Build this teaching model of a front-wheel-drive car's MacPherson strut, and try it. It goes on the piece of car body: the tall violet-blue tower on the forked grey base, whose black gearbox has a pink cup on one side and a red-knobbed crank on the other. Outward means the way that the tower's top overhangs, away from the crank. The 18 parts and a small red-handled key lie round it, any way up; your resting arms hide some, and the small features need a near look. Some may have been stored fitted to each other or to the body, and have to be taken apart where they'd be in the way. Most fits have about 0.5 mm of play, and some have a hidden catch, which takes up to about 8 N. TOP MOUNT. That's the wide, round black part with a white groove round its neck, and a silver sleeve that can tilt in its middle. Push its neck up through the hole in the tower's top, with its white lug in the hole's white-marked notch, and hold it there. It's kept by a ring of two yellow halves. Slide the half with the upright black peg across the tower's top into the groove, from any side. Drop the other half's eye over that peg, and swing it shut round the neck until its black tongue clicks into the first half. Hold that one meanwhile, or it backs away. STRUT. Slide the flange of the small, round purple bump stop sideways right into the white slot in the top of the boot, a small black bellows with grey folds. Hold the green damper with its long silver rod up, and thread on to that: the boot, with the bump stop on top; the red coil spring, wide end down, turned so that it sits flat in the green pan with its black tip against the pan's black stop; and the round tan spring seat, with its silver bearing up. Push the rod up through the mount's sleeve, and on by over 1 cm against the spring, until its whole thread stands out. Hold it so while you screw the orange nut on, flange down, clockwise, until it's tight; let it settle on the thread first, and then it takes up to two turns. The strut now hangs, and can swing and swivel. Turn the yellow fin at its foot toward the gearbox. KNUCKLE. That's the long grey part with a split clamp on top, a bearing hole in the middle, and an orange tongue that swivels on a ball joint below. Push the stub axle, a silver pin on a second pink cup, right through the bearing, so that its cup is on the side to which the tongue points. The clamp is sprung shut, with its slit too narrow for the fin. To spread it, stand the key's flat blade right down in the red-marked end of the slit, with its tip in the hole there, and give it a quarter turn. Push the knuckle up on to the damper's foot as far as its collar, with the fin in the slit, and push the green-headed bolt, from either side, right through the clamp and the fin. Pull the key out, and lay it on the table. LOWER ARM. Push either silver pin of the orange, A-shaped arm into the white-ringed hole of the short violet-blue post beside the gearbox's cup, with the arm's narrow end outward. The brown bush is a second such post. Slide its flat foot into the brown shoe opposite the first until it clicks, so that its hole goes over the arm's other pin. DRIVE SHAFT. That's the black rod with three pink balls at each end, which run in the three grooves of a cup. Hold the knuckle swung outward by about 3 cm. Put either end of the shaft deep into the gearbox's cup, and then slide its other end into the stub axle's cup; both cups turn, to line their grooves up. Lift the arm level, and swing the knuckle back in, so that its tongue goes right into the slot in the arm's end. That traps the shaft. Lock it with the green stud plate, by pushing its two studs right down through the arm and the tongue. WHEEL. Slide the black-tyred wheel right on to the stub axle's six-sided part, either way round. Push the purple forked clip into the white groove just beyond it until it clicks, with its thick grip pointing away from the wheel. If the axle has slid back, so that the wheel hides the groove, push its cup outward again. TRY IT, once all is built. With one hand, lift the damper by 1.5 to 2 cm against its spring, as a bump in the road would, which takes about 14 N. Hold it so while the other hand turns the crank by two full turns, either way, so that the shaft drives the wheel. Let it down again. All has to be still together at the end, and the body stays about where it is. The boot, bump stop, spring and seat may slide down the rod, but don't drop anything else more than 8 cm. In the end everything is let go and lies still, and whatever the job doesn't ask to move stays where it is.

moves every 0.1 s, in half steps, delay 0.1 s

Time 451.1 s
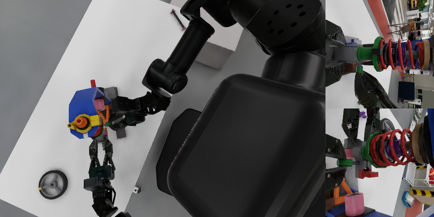C580 R445707270424561477479511597014e543629346 L437709257482530594598502519026e502645147

hold
R497500502
R497498502
R494500501
R494500501
R494500501
R494500501 L504500503
R496500500
R496498500
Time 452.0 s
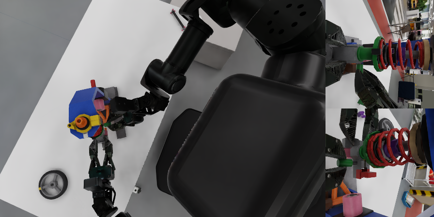C580 R443707270424561477479511597015e542629345 L437709257482530594598502518026e502645147

R493498499
R493500499
R491500500
R491500500
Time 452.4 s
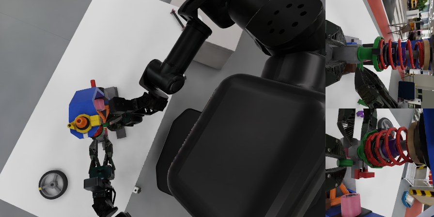C580 R442707270424561477479511597015e541629345 L437709257482530594598502518026e502645147

R490500499
R492500498
R493500499
R496500500
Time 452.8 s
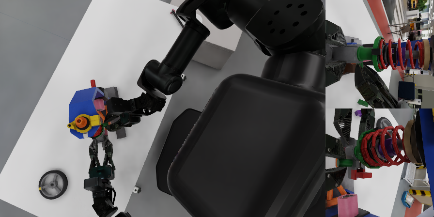C580 R440707269424561477479511597015e540630344 L437709257482530594598502519026e502645147

hold
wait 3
R498500501501500502514
R498500501501500502512
R498500501500500500510
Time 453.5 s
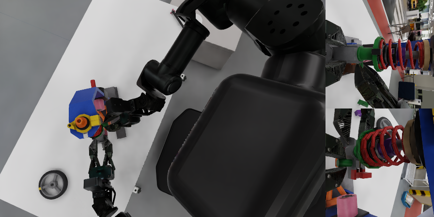C580 R440707270424561477479510597019e539630344 L437709257482530594598502518026e502645147

hold
hold
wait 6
R511492503
R522482506
